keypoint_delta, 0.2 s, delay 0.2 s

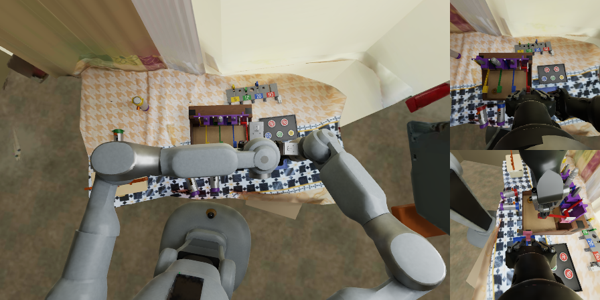R 145 1002 84, -48 88 -1, -1 1 100, 16. L 89 932 126, 0 97 25, 100 0 3, 13. Camera 1082, 0 99 11, 100 0 0

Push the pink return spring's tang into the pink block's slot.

R506487595474485517474485485 L500500500495500500504500500
